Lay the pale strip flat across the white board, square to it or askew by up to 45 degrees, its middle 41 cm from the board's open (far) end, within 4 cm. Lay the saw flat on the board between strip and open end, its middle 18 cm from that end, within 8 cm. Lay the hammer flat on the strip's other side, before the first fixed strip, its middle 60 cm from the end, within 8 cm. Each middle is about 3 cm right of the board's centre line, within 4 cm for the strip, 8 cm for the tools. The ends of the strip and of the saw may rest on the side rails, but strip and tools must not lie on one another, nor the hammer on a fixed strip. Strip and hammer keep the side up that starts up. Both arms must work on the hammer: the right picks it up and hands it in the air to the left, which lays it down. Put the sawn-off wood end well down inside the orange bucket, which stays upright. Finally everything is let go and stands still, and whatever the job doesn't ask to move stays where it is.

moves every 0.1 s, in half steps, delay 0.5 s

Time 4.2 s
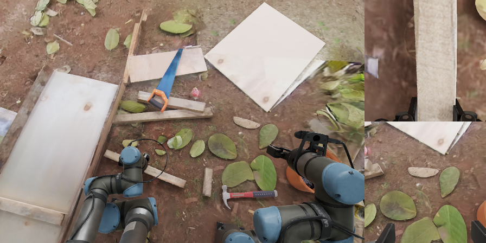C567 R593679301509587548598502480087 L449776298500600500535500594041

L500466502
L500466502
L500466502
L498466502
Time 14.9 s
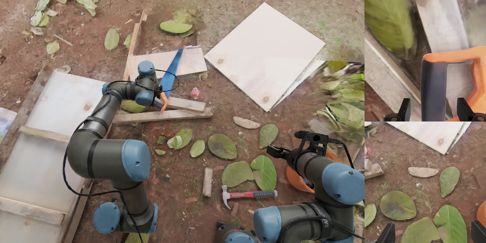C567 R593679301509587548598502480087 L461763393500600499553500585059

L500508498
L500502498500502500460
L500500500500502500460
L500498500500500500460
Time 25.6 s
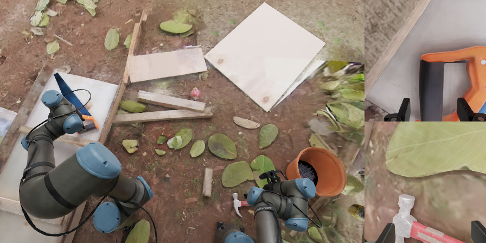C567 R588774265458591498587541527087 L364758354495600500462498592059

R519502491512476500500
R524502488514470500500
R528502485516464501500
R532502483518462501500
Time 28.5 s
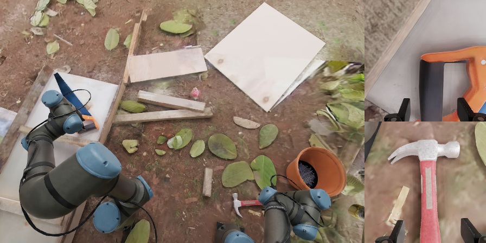C567 R602779255457590498494500600058 L364758354495600500462498592059

R498514500
R500510500
R500506500
R500500500498500500460
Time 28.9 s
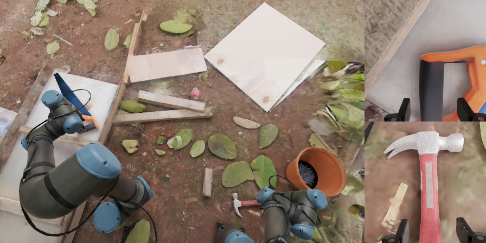C567 R602783254458591497494500600059 L364758354495600500462498592059

R500500500498500500460
R500498500500500500460
R500498502500498500461
R500496502500498500472
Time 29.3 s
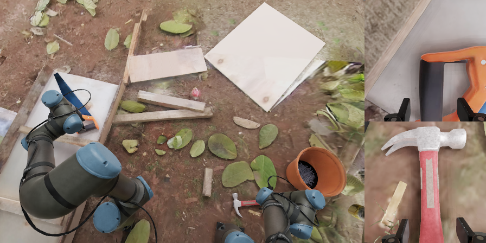C567 R602785254458591497494500600059 L364758354495600500462498592059

R500496500500500500472
R500496500500500500472
hold
R500486500
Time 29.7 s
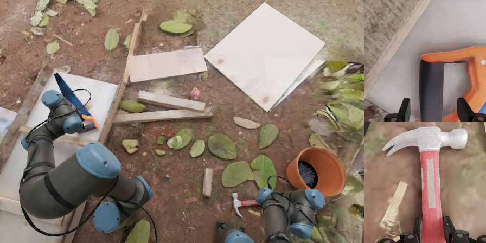C567 R602785254458591497494500600029 L364758354495600500462498592059

R500474502
R502466502
R500470502
R502482502
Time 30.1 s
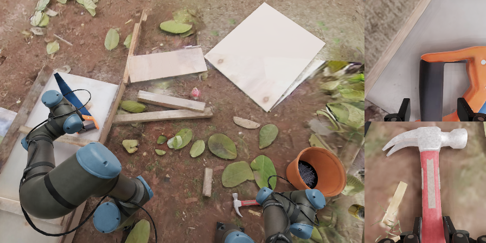C567 R602784254457590496493501600029 L364758354495600500462498592059

R500492500
hold
hold
hold
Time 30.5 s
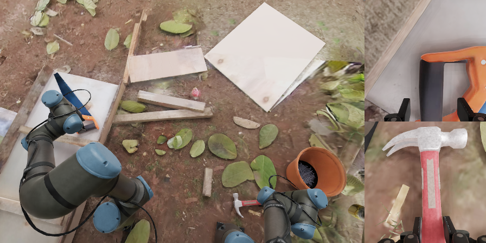C567 R602780254457590496493501600029 L364758354495600500462498592059

hold
R500496510
R498486541499502496490
R493470584499504492490
R479452625498504490490
R460438654498504488490
R434426669498506488490
R408420671500508490490
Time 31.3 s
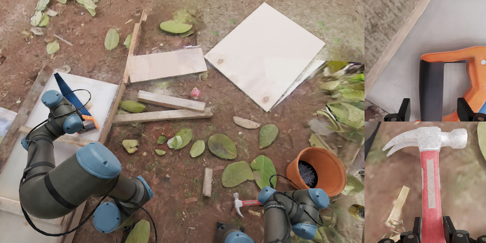C567 R602778256458591496493501600029 L364758354495600500462498592059

R388416662503508491490
R375418641503506495490
R377426615504506497490
R396442581
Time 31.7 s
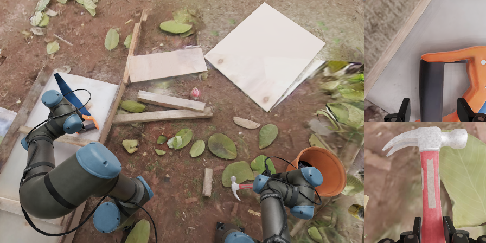C567 R595768282465593496497503600029 L364758354495600500462498592059

R431462549
R469482521
R491494507
hold
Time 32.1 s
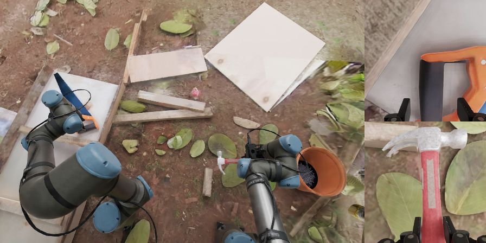C567 R574753309468595499501501600029 L364758354495600500462498592059

hold
hold
hold
R489494508502502500490
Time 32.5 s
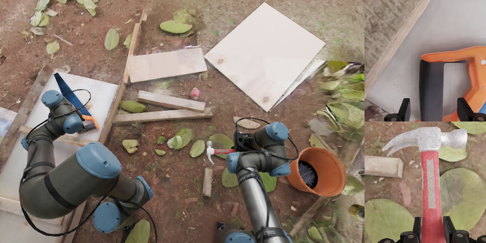C567 R566748315468595500502501600029 L364758354495600500462498592059

R457478523
R412454546504504499490
R364428560504506501490
R325412560503508504490
R293398549503508506490
R274390530501506508490
R270388504502506510490
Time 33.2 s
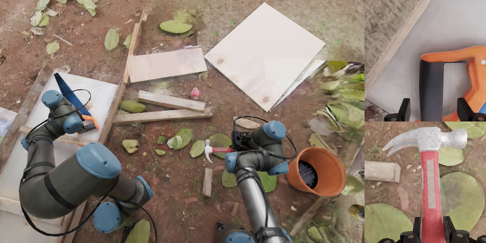C567 R558745319468595501503500600029 L364758354495600500462498592059

R282394482498506511490
R311406467498506511490
R353424465497504509490
R409452474499502506490
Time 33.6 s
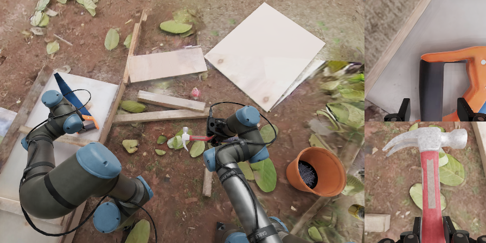C567 R523727328466594505508498600029 L364758354495600500462498592059

R460478488
R491496497
hold
hold
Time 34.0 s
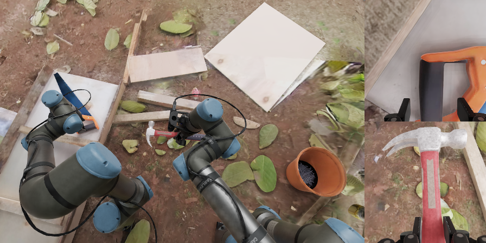C567 R487709324460591505512500599029 L364758354495600500462498592059

hold
L509492503
L534476509501506496500
L570448519503512491500
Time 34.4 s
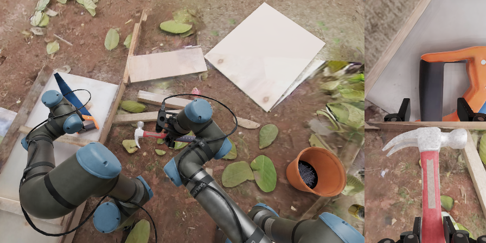C567 R482707322459591505512500599029 L364758354495600500462498592059

L607422525506518485500
L642398524505522481500
L670378513506526477500
L692362496506528475500
L706354473506530475500
L715350450504530473500
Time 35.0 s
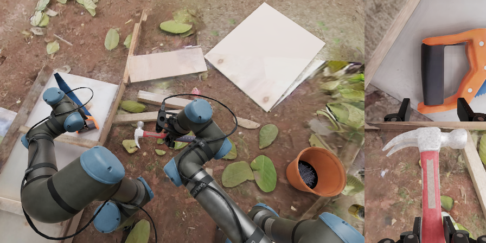C567 R482707322458591505512500599029 L375751356500600501467499595059

L713350428502530473500
L702354407502528473500
L682366394500526476500
L657384392500522478500
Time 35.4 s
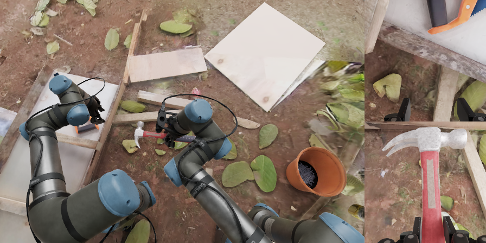C567 R482707322458591505512500599029 L409727356516599503484500599059

L626404399499518482500
L594428416500514486500
L556454446499508492500
L525480476
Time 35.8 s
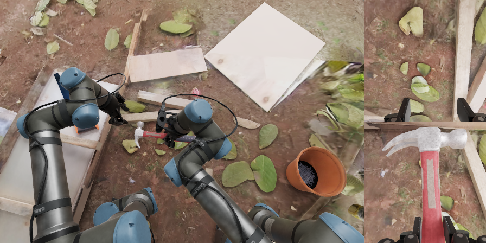C567 R482707322458591505512500599029 L446701340533594499502500600059

L505494495
hold
hold
hold
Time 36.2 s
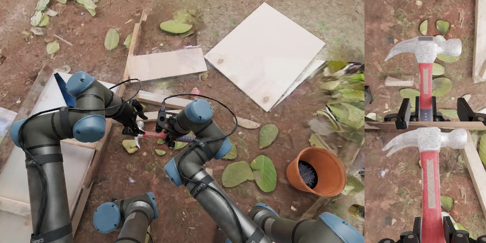C567 R482707322458591505512500599029 L465686325542591495512500599059

L504510499
L510522498
L514532498
L514530498
L512530498
L514530498
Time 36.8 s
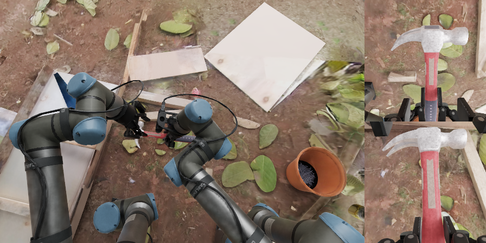C567 R482707322458591505512500599029 L466686324542591495512500599059

L514532498
L512526498502498500500
L510524498
L510522498
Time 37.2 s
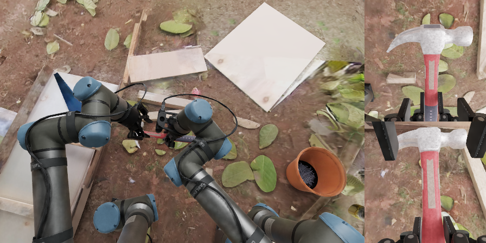C567 R482707322458591505512500599029 L468691324542591495512500599059

L510522498
L510520498
L508518499
L508518499
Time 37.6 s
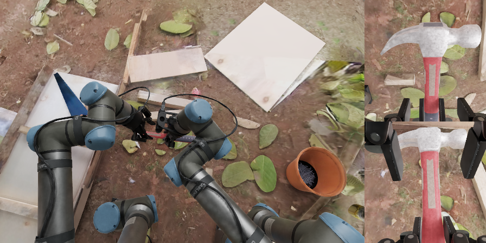C567 R482707322458591505512500599029 L470696324542591496511499599059

L506516499
L506514499
L506512499
L506512499
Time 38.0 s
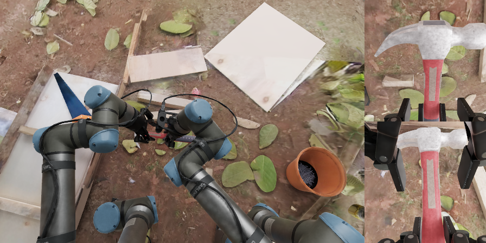C567 R482707322458591505512500599029 L472700323542591496511499599059

L506510499
L504510499
L504508499
L504508499
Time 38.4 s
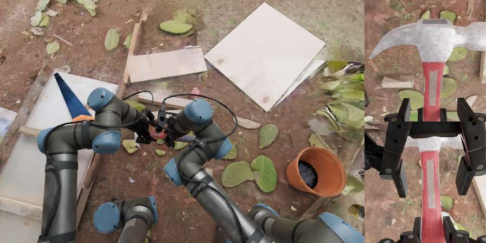C567 R482707322458591505512500599029 L473703323542591496511499599059

L504508499
L502508500
L502508500
L502506500
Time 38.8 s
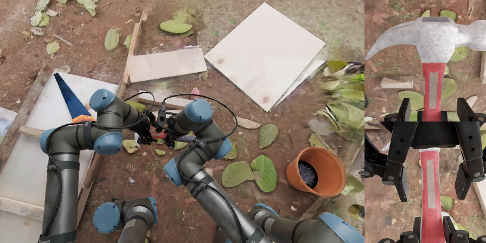C567 R482707322458591505512500599029 L474704323542591496511499599059

L504506497
L504506497
L504506499
L502504500
